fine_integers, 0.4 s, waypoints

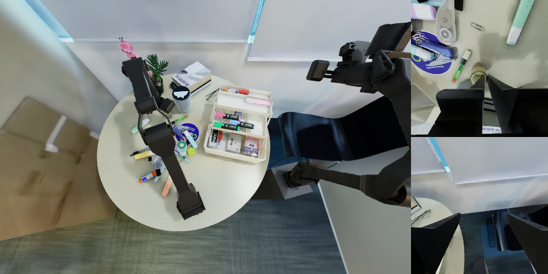R 328 -360 285, 71 -27 -64, -38 -93 -2, 86. L 468 301 95, 8 -7 -99, 68 74 0, 4. Camera 12 182 652, 41 -10 -91, -23 -97 1
32767,-36029,28522,26740,-5375,12510,8600,46821,30085,9469,11050,28369,-492,427

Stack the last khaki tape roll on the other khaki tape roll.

32757,-36041,28494,26703,-5348,12631,8600,47654,28793,9127,11212,28311,-501,0
